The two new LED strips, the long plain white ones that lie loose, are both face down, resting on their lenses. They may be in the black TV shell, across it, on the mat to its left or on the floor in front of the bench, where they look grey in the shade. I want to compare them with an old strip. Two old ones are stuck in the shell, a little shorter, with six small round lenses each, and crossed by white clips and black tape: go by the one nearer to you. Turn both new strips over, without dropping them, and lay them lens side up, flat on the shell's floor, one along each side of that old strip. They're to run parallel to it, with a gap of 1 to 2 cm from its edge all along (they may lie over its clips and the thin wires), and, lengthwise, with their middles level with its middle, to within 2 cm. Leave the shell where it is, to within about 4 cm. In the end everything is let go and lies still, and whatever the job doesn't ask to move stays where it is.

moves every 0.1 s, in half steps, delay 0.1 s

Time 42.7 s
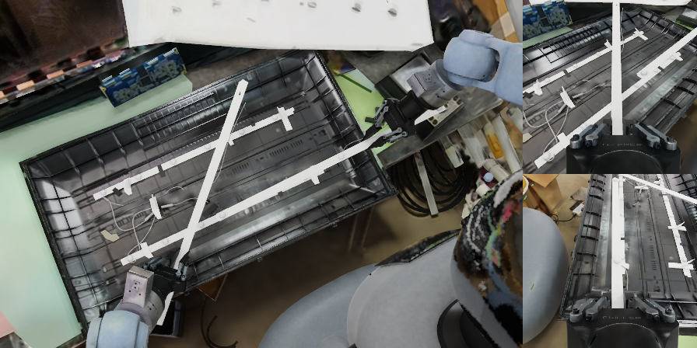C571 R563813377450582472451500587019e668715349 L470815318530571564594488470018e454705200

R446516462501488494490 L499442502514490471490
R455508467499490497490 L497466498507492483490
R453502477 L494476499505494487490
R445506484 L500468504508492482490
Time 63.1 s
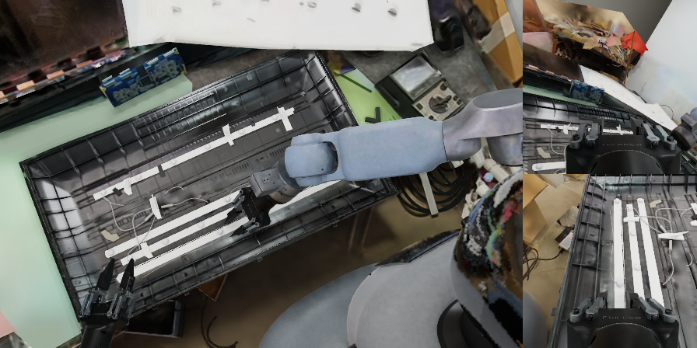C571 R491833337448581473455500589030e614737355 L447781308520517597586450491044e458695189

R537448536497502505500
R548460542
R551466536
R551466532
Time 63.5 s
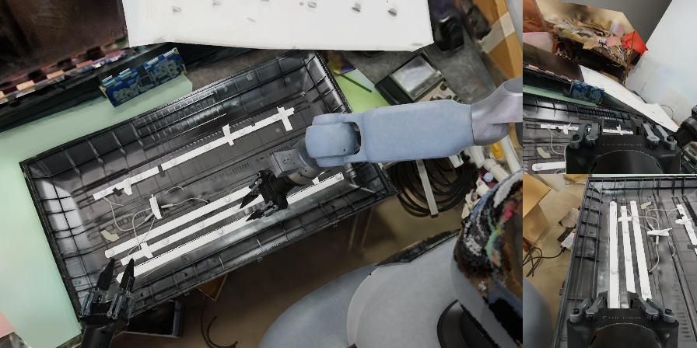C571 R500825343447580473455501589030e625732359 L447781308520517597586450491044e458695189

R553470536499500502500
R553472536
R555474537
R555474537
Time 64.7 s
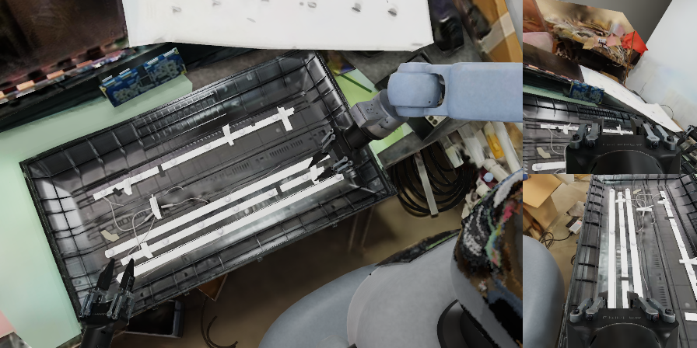C571 R537812363446580472455501589030e656714360 L447781308520517597586450491044e458695189

R544484523
R531482518
R519486516
R514488515
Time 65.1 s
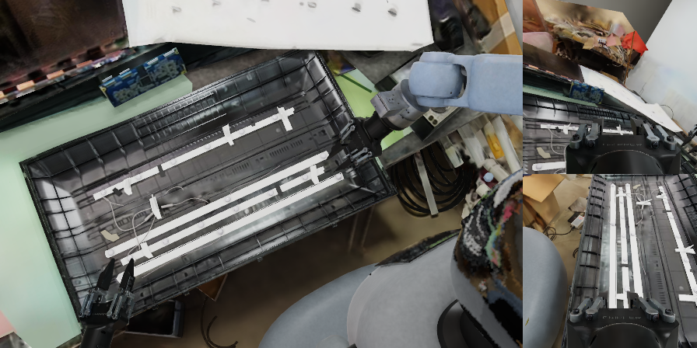C571 R546810366447581472455501589030e662710358 L447781308520517597586450491044e458695189

R514488513
R515488514
R512488512
R510488511
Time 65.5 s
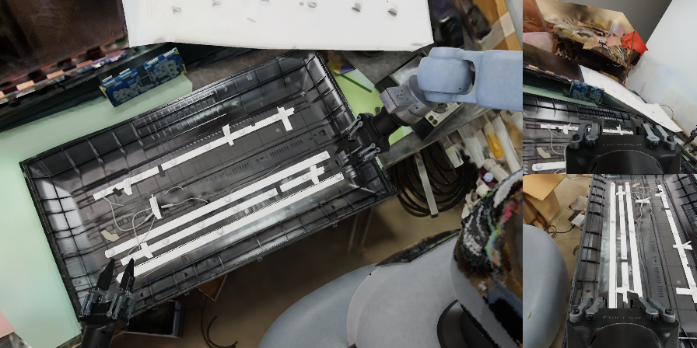C571 R549809368447581473455501589030e665708358 L447781308520517597586450491044e458695189

R509490512
R509490512
R507490511
R504492509
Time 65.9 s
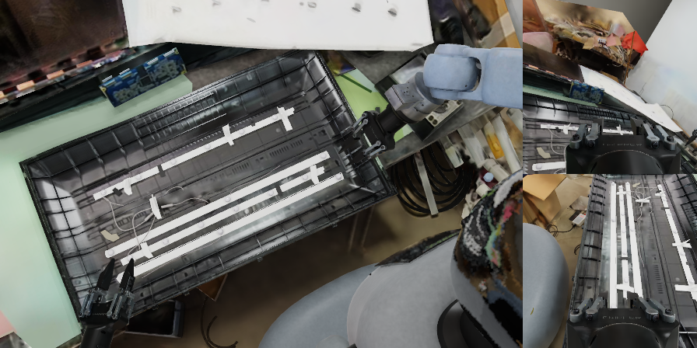C571 R552808369447580472455501589030e666706357 L447781308520517597586450491044e458695189

R498492508
R497494505
R497494505
R497494505
R497494505
R497494505
R497496505
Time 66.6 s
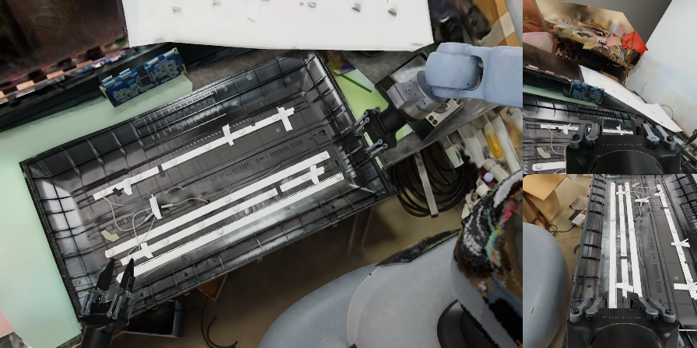C571 R552808370447580473455501589030e666706357 L447781308520517597586450491044e458695189

R498498503
hold
hold
hold
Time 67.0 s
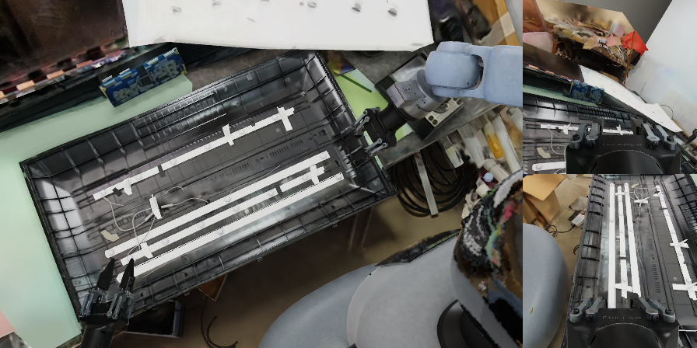C571 R552808370447580473455501589030e666706357 L447781308520517597586450491044e458695189

hold
hold
hold
hold
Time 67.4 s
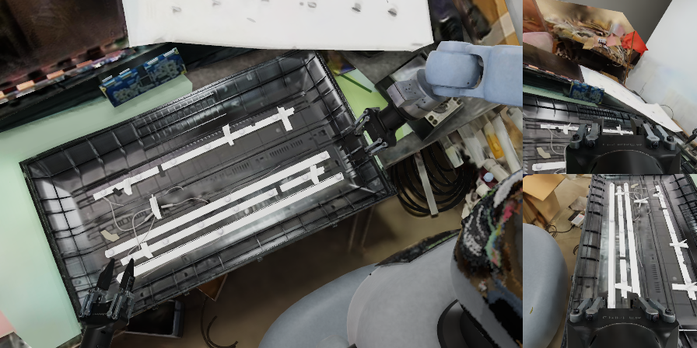C571 R552808370447580473455500589030e666706357 L447781308520517597586450491044e458695189

hold
hold
hold
hold
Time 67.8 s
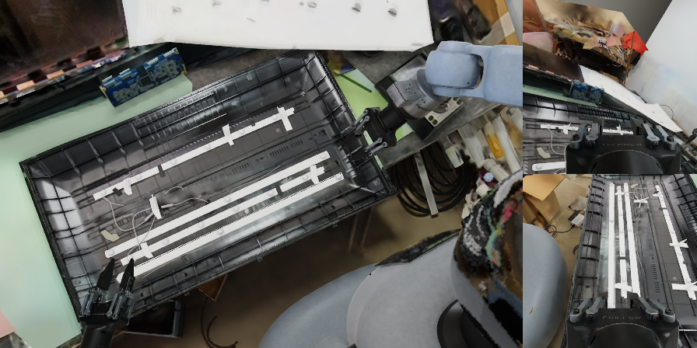C571 R552808370447580473455500589030e666706357 L447781308520517597586450491044e458695189

done
